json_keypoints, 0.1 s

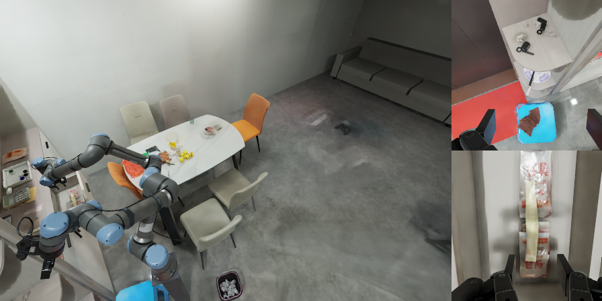R 750 -556 17, -1 0 -100, -93 -35 1, 44. L 362 343 521, 50 1 -87, -2 -100 -2, 88. Camera -242 836 1470, -21 -68 -70, -96 29 0
{"right": {"points": [751.1, -556.1, 136.9, 780.0, -544.5, 16.7, 720.3, -567.2, 17.1]}, "left": {"points": [302.7, 342.1, 625.6, 361.3, 289.4, 520.2, 363.1, 397.0, 522.5]}}

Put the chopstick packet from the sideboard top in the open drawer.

{"right": {"points": [762.6, -514.9, 190.8, 790.6, -498.6, 70.7, 734.5, -531.2, 70.8]}, "left": {"points": [302.6, 342.2, 625.6, 361.2, 289.5, 520.3, 363.0, 397.1, 522.5]}}
